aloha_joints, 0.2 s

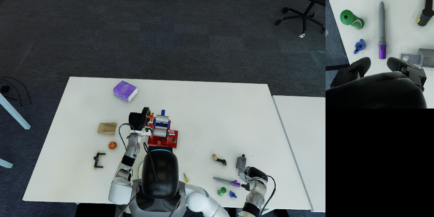R joints 52 -60 -49 -2 -7 -4 26, 105 -409 73, -8 27 -96, 95 -27 -15, 29, tips -14 65 129, -15 103 127, -50 43 60. L joints -33 11 -11 -4 65 16 3, 401 66 161, 66 -41 -63, 64 -15 76, 18, tips 6 69 123, 8 94 129, 45 40 55. Camera -152 3 1053, 56 -1 -83, 2 -100 3
[-0.578, 0.198, -0.189, -0.066, 1.129, 0.273, 0.052, 0.19, 0.006, 0.069, 0.123, 0.008, 0.094, 0.129, 0.045, 0.040, 0.055, 0.913, -1.045, -0.862, -0.044, -0.123, -0.064, 0.447, 0.31, -0.014, 0.065, 0.129, -0.015, 0.103, 0.127, -0.050, 0.043, 0.060]

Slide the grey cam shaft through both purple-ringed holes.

[-0.557, 0.188, -0.187, -0.064, 1.120, 0.269, 0.075, 0.00, 0.005, 0.069, 0.123, 0.008, 0.094, 0.129, 0.045, 0.040, 0.055, 0.913, -1.045, -0.862, -0.044, -0.123, -0.064, 0.447, 0.37, -0.014, 0.066, 0.129, -0.015, 0.103, 0.127, -0.050, 0.043, 0.060]
